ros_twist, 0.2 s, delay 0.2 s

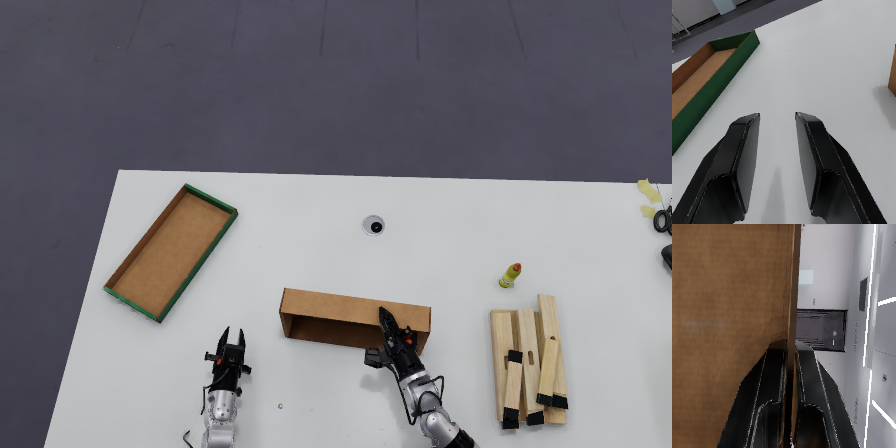R 338 -37 148, 92 39 -10, 12 -1 99, 2. L 318 275 67, 96 -1 -28, -11 -94 -33, 23. Camera 42 37 1137, 45 2 -89, 1 -100 -2

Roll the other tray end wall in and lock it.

right_twist: {linear: {x: 0.006, y: -0.034, z: -0.014}, angular: {x: 0.09, y: 0.90, z: 0.08}}
right_gripper: {position: 0.000}
left_twist: {linear: {x: 0.024, y: 0.143, z: -0.023}, angular: {x: 0.78, y: 0.54, z: 0.14}}
left_gripper: {position: 0.024}
